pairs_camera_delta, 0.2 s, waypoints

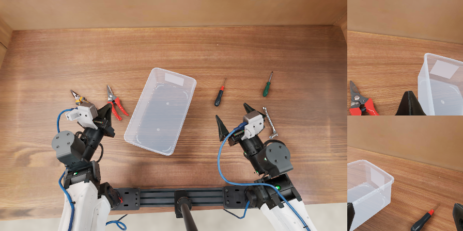R 182 -9 623, -38 -83 41, 92 -39 6, 95. L -211 -27 650, 30 -83 47, 93 15 -32, 0. Camera 788, 0 -31 -95

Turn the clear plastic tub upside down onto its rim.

R: position x=-26 y=+0 z=+7 rotation rx=-0.5 ry=-0.2 rz=-9.4 | L: position x=+16 y=-12 z=+8 rotation rx=+2.5 ry=+1.1 rz=+16.5
